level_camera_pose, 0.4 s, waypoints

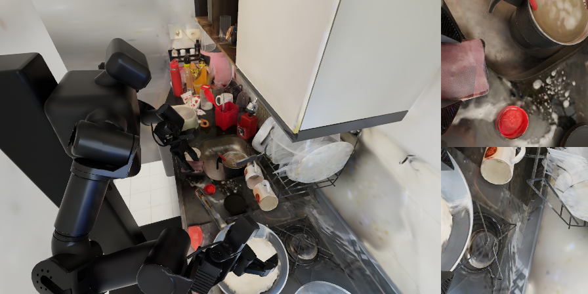R 129 641 278, 65 58 50, 62 -2 -79, 103. L -136 776 714, 46 88 -11, -22 0 -98, 65. Camera 837, 0 67 74, 100 0 0
R532660319565558550562498421103 L466694428546588489478500402065

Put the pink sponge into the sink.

R532660319565558550562498421100 L467692429548587490478500402050
